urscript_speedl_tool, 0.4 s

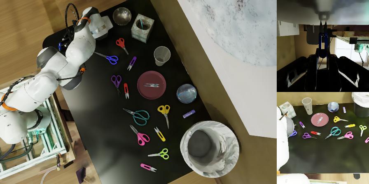R -497 1332 481, -92 19 -35, 36 1 -93, 21. Camera 1414, -1 99 13, 100 1 0

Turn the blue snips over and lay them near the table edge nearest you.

speedl(in_tool([0.061, 0.001, -0.042, 0.00, 0.49, 0.00]), a=5)
rq_move(255)
